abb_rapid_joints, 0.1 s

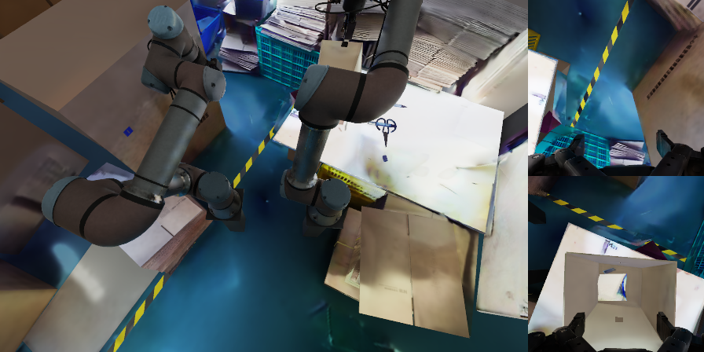R joints 75 -77 63 -76 -90 80, 592 -248 422, 0 0 -100, 100 -7 0, 87. L joints 71 -125 113 -103 -82 -16, 379 282 416, 46 -1 -89, 0 100 -2, 87. Camera -314 -13 1019, 42 6 -90, 8 -100 -4
T_ROB_R: MoveAbsJ [75.3,-77.0,62.6,-75.9,-89.6,79.8], vmax, fine, tool0;
T_ROB_R: g_MoveTo 87.3;
T_ROB_L: MoveAbsJ [71.1,-125.4,112.6,-103.0,-82.3,-16.3], vmax, fine, tool0;
T_ROB_L: g_MoveTo 87.3;

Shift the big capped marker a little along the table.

T_ROB_R: MoveAbsJ [70.0,-78.7,65.7,-77.0,-89.2,74.5], vmax, fine, tool0;
T_ROB_R: g_MoveTo 70.2;
T_ROB_L: g_MoveTo 87.4;
